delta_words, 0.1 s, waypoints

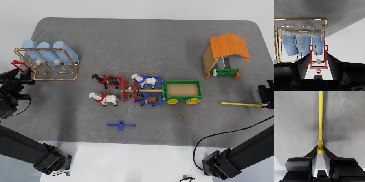R 576 691 252, 1 100 1, 7 -1 100, 15. L -539 602 400, 1 26 96, -100 1 1, 51. Camera 717, -2 90 43, 100 2 0

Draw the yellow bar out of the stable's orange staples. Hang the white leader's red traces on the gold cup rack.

R right 2 down 8 tipaway 0 close 15 L left 1 down 1 away 14 tipnear 1 close 10
